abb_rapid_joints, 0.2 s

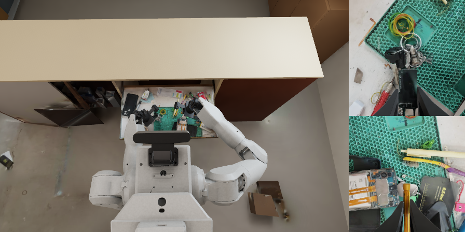R joints -19 -42 43 107 18 -52 67, 473 -116 85, 7 32 -94, 98 -22 0, 8. L joints -9 0 -5 -114 -70 45 86, 445 111 69, 26 -33 -91, -78 -62 0, 22. Camera 1 -36 1404, 32 -1 -95, -2 -100 0
T_ROB_R: MoveAbsJ [-19.4,-42.1,42.8,107.3,17.9,-51.9,67.4], vmax, fine, tool0;
T_ROB_R: g_MoveTo 7.9;
T_ROB_L: MoveAbsJ [-9.4,0.5,-4.9,-114.0,-70.2,44.9,86.3], vmax, fine, tool0;
T_ROB_L: g_MoveTo 21.8;

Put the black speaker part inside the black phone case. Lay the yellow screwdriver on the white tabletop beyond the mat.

T_ROB_R: MoveAbsJ [-23.4,-38.8,45.1,104.2,19.1,-51.5,68.5], vmax, fine, tool0;
T_ROB_R: g_MoveTo 0.0;
T_ROB_L: MoveAbsJ [-6.7,0.6,-2.0,-111.8,-70.0,45.4,86.9], vmax, fine, tool0;
T_ROB_L: g_MoveTo 0.0;
